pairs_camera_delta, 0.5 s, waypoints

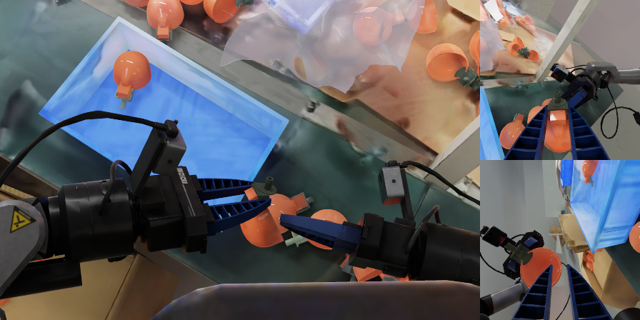R 65 84 775, -96 -25 15, 7 30 95, 20. L 19 46 723, 95 -12 28, 29 55 -78, 26. Camera 930, 0 -29 -96

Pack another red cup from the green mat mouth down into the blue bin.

R: position x=+33 y=+5 z=+24 rotation rx=-13.8 ry=+24.6 rz=+1.6 grip=+1 | L: position x=-62 y=-40 z=+41 rotation rx=+9.4 ry=-17.9 rz=+23.1 grip=-26
